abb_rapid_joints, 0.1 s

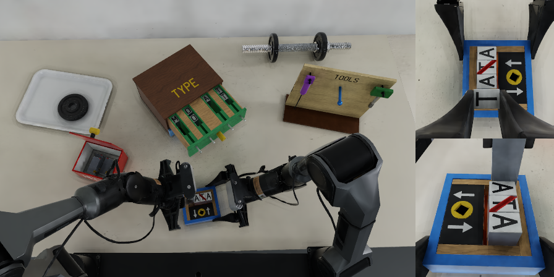R joints 26 116 -28 -78 -56 6, 161 -32 20, -14 81 -57, 99 17 0, 88. L joints -46 86 -33 -48 22 77, 165 41 84, 8 -50 -86, -99 -15 -1, 22. Camera -1 -4 865, 38 -2 -92, -3 -100 1
T_ROB_R: MoveAbsJ [26.0,116.5,-27.9,-77.5,-56.1,5.8], vmax, fine, tool0;
T_ROB_R: g_MoveTo 88.1;
T_ROB_L: MoveAbsJ [-45.9,85.5,-33.4,-47.6,22.2,77.3], vmax, fine, tool0;
T_ROB_L: g_MoveTo 22.2;

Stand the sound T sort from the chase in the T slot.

T_ROB_R: MoveAbsJ [25.9,117.1,-27.6,-77.2,-53.8,4.7], vmax, fine, tool0;
T_ROB_R: g_MoveTo 76.0;
T_ROB_L: MoveAbsJ [-46.0,82.5,-35.3,-39.4,25.9,68.3], vmax, fine, tool0;
T_ROB_L: g_MoveTo 17.2;
